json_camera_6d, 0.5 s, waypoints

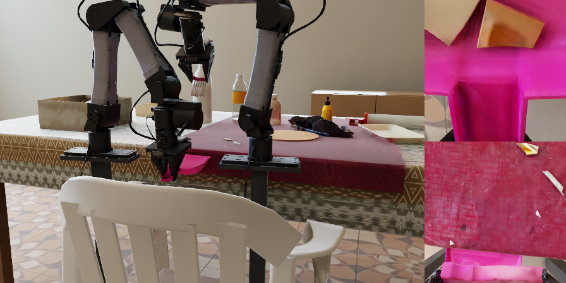R -39 -191 1233, 12 80 58, 96 5 -26, 49. L -117 95 1123, 3 94 33, 94 8 -34, 26. Camera 261, 0 -98 -19
{"right": {"position": [-0.039, -0.191, 1.233], "rotation": [0.240, -0.595, 0.767, 0.963, 0.048, -0.264], "gripper": 0.049}, "left": {"position": [-0.117, 0.095, 1.123], "rotation": [0.349, -0.319, 0.881, 0.936, 0.084, -0.341], "gripper": 0.026}}

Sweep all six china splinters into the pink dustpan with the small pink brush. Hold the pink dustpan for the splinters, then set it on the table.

{"right": {"position": [-0.023, -0.217, 1.228], "rotation": [0.290, -0.591, 0.753, 0.943, 0.043, -0.330], "gripper": 0.007}, "left": {"position": [-0.112, 0.088, 1.134], "rotation": [0.344, -0.376, 0.860, 0.937, 0.077, -0.341], "gripper": 0.000}}
